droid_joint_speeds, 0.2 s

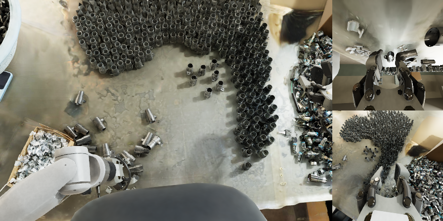R joints 69 -64 -122 -112 29 -24 -43, 472 -390 245, 80 34 -50, 40 -92 0, 31. L joints 57 -41 -34 -118 -134 28 59, 286 96 22, 5 -44 -90, 99 12 0, 31. Camera 181 -8 935, 31 -2 -95, -6 -100 0

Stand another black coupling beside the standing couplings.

[0.00, 0.00, 0.00, 0.00, 0.00, 0.00, 0.00, 0.74, 0.02, -0.02, 0.02, 0.04, 0.06, 0.01, -0.04, 0.78]
